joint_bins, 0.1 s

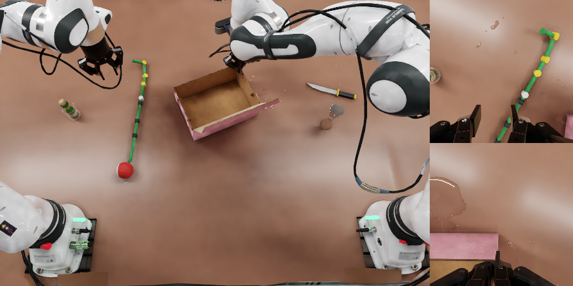R joints 31 43 11 -83 -7 125 19, 549 -63 83, -1 2 -100, 41 -91 -2, 6. L joints -33 0 15 -133 1 131 -44, 471 379 175, -3 2 -100, 41 -91 -3, 43. Camera -121 20 1020, 37 1 -93, -1 -100 -1

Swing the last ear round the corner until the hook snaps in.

128 128 132 127 124 128 110 0 136 117 131 119 134 127 125 128
